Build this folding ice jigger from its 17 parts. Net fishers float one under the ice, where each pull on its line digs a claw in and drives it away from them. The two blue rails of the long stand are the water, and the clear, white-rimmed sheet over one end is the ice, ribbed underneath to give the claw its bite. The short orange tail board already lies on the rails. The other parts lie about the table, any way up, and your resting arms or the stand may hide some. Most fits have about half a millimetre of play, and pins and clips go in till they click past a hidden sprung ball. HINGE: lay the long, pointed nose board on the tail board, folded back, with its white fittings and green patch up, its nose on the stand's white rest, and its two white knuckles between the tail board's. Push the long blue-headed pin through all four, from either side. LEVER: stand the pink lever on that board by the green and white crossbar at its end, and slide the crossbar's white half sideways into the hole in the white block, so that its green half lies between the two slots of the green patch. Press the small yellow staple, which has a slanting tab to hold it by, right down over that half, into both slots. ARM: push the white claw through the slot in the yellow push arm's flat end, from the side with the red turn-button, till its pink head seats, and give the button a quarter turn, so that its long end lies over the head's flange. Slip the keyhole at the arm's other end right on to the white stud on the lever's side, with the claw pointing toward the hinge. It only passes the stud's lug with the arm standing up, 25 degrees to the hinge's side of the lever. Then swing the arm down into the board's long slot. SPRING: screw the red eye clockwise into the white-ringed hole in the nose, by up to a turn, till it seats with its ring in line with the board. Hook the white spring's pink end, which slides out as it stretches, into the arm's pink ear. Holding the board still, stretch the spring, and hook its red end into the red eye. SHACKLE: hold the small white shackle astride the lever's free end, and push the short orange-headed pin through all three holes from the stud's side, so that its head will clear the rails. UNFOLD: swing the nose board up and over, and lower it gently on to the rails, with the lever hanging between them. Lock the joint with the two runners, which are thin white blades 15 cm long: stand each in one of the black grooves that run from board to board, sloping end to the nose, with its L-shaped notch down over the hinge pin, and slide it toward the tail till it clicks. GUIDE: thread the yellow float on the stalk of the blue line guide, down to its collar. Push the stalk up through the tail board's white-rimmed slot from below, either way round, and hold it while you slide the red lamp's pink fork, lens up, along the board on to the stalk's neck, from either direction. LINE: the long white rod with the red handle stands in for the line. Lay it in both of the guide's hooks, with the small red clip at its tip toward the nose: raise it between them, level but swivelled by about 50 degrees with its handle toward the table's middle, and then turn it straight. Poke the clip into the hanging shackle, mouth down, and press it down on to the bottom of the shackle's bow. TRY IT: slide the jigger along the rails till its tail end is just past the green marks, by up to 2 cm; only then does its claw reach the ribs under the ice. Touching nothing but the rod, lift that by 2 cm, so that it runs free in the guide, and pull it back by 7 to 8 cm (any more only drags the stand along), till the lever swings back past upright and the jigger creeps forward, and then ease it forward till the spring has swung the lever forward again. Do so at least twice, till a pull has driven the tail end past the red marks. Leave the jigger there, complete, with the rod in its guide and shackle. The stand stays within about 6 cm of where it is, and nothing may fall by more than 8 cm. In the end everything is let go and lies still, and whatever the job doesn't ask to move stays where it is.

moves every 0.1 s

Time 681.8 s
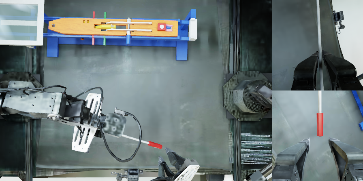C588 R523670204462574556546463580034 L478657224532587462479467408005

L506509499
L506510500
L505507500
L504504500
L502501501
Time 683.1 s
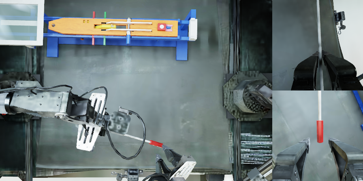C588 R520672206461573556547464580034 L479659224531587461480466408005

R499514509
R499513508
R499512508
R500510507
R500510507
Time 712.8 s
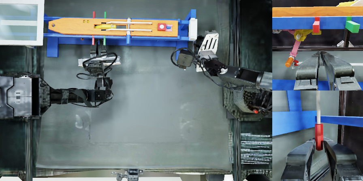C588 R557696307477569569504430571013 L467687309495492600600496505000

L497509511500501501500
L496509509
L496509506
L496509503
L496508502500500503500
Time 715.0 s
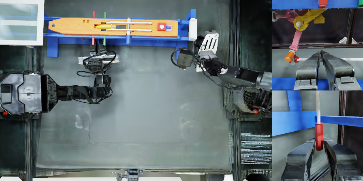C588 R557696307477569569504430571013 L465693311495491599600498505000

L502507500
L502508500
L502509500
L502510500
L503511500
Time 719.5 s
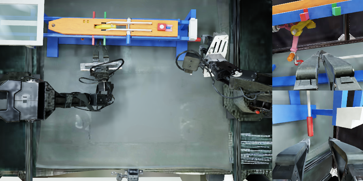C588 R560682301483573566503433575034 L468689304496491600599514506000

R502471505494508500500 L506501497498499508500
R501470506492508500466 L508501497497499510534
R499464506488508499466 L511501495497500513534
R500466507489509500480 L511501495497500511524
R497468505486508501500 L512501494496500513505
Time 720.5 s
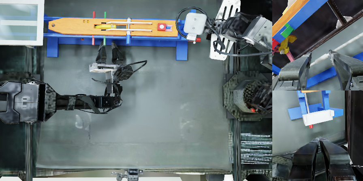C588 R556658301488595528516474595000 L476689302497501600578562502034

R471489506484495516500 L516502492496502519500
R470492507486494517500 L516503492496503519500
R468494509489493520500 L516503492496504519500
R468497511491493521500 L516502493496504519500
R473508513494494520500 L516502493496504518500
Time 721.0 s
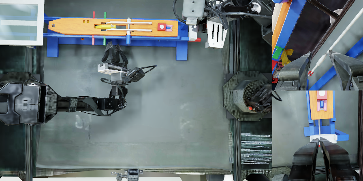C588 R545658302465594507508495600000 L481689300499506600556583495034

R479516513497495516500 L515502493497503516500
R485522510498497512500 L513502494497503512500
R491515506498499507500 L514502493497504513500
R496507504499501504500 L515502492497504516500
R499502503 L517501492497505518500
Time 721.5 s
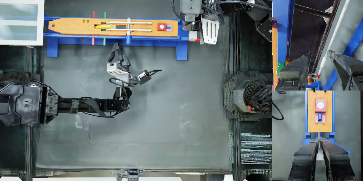C588 R539663305451587502503500600000 L486689298502512599527596488034

R500501503 L516502492497506517500
R500501503 L513501494498504510500
R500499503 L509504495499503506500
R500500503 L508507496499502504500
L509509496499502504500
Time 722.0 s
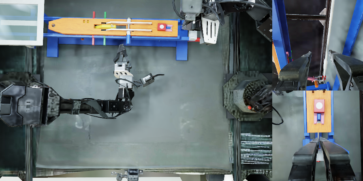C588 R539664306450587502504500600000 L489690297504515599510598485034

L508508495499502504500
L508508495499502504500
L508507495499502502500
L506505496
L505502496
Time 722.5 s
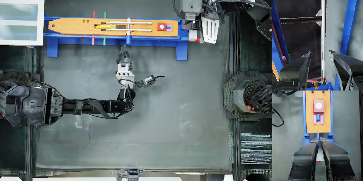C588 R538664306450587502504500600000 L491693297505516599502599484034

L504501497
L504501496
L505500497
L504501497
L502501499
hold
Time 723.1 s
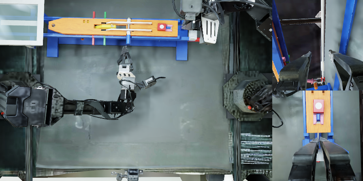C588 R538664306450587502504500600000 L492693296506516598503599483034

hold
hold
R500505499
R500509500
R500512500
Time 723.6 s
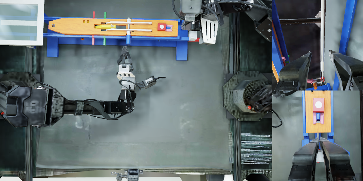C588 R538666306450587502504499600000 L492693296506517598503599483034

R499513500
R499510500
R499507500
R500507499
R499506499
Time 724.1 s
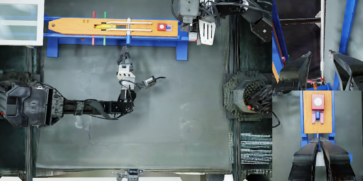C588 R538669306450587502504499600000 L492693296506517598503599483034

R496504499
R493502499
R490501499
R488499498
R486497498
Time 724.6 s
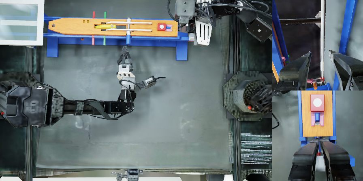C588 R537672306451587502505501600000 L492693296506516598503599483034

R486495500
R474494500
R461493500
R452493499
R450491499502498502500
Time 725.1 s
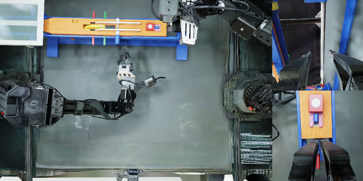C588 R525673307452588501505501600000 L492693296506516598503599483034

R451490499502498503500
R451490500502499503500
R451489499502499502500
R453489498502498502500
R466489498502498502500
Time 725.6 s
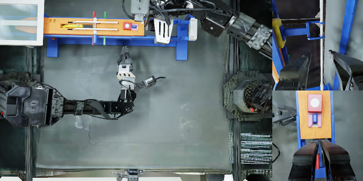C588 R508673308452588501505501600000 L492693296506516598503599483034

R471490497502498502500
R473490498502499502500
R473490497502499503500
R476489496502499503500
R482489496
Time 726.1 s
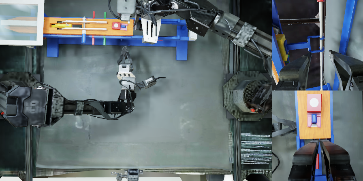C588 R499673309452588502505501600000 L492693296506516598503599483034

R483489495
R484488495
R484488495
R484488495
R484488494
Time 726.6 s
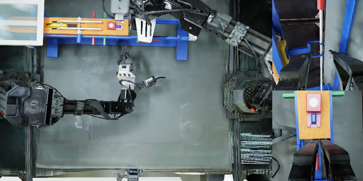C588 R496673309452588502505501600000 L492693296506516598503599483034

R484487495501498502500
R488488495
R491487495502499503500
R493488494502499503500
R492488494502499503500
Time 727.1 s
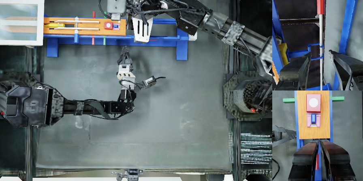C588 R494673309452588502504501600000 L492693296506516598503599483034

R494489494
R494489494
R495489495
R495490496
R496490497
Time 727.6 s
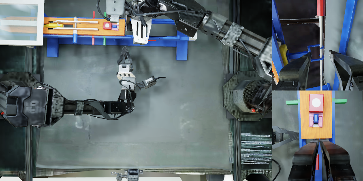C588 R493673308451587502504500600000 L492693296506516598503599483034

R498491498
R499492500
R500494500
R500496501
hold
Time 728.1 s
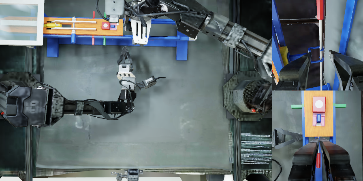C588 R492670307450586502503499600000 L492693296506516598503599483034

R501502502
R501503501
R501502502
R501503501
R501503502
R501503501
R501503501
R501502502
R501503501
R501502501
R501502501
R499503500
R497503500
R496503500
R494503501499501499500
R492503500
R491504500
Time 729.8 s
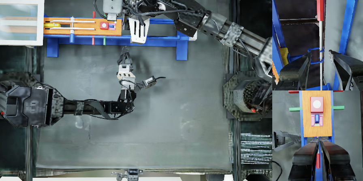C588 R490670308450587503505500600000 L492693296506516598503599483034

R491502499
R490502497
R489503496
R489503495
R489502495
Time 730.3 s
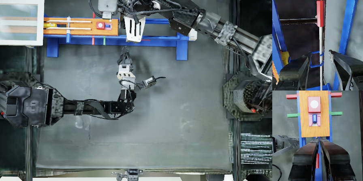C588 R487670309450587503506500600000 L492693296506516598503599483034

R489502495
R489502495
R489502495
R488502494
R489502495
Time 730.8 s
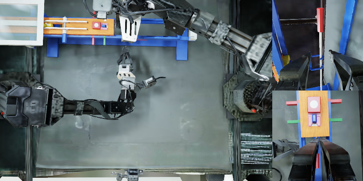C588 R484670309450587503506500600000 L492693296506516598503599483034

R489501495
R489502495
R489501495
R489503495
R489503494
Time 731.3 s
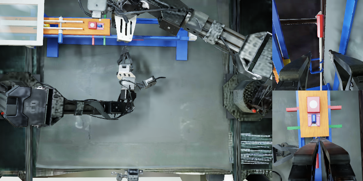C588 R481670310450587503506500600000 L492693296506516598503599483034

R489502494
R488502493
R488501494
R489502493
R488500494
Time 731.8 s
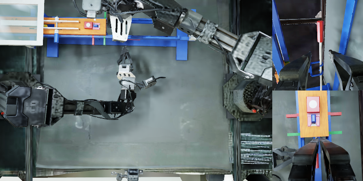C588 R478670310450587503506500600000 L492693296506516598503599483034

R489502494
R489502493
R489502494
R488501494
R488500493
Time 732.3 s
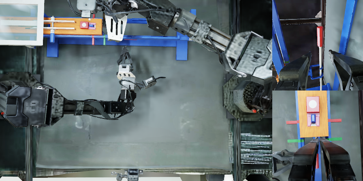C588 R475670310450587503506500600000 L492693296506516598503599483034

R492501494
R494501492
R496502493
R496501493
R496501493
R496501493
R496500493
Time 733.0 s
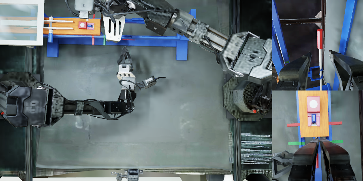C588 R473670309450587503505500600000 L492693296506516598503599483034

R497501494
R498501495
R499500498
hold
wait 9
R504500500 L502502511
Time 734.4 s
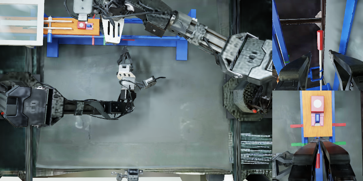C588 R472670308450587502504500600000 L492693296506516598503599483034

R507500500 L504504521
R508499501 L503504520
R507489502 L502503523
R507478503 L504503520
R506474504 L505503520
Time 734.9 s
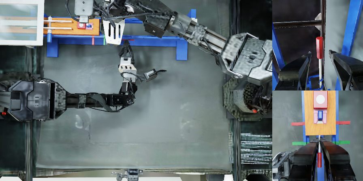C588 R473672307452588500504502600000 L493695304507516598503599483034

R505473506 L503503516
R505476505 L501500511
R506477505 L501500506
R505476506 L502500504
R505477505 L502500505
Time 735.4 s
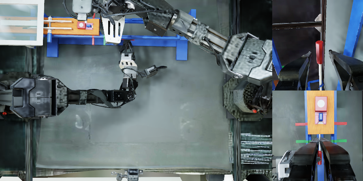C588 R473667307452588500503502600000 L494696307507516598503599483034

R505477506 L501500505
R505479506 L500499506
R505482506 L500500505
R506486506 L500500505
R505490506 L500499504
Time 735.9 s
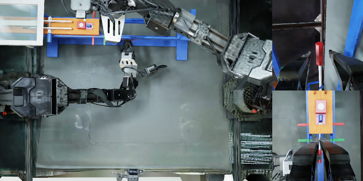C588 R474663307451587501503501600000 L494696308507516598503599483034

R505490506 L499499504
R505490506 L500499503
R505490506 L500499503
R505491506 L500499503
R503491505
R503493505
R502498504
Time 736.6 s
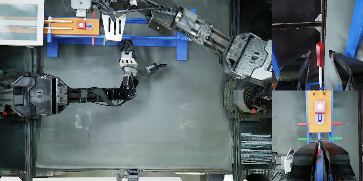C588 R474661307451587502504500600000 L494696308506516598503599483034

R502499503
R501499502
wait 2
R500502499
hold
L501500500500500500466
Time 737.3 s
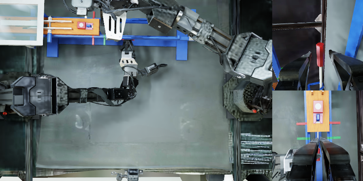C588 R475660308450587502504500600000 L494696308506516598503599483026

L500500500500500500466
L500500500500500500481
R500502500 L499500500500500501488
R500502499 L499501500500500501488
L499500500500500500488
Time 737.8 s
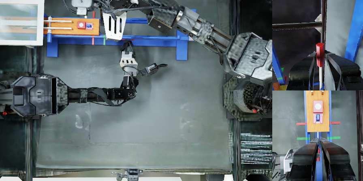C588 R475661308451587502504500600000 L494696308506516598503599483013

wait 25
L501496500
L502493500500500499490
L502491500500500498490
L502490500
L505489500500500498490
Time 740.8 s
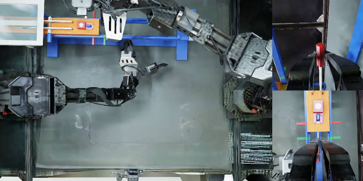C588 R475661308451587502504500600000 L494694308507516598505598483013

L508488500500500498490
L516490499
L523493498500500501490
L526497499500500503490
L527503498500500504490
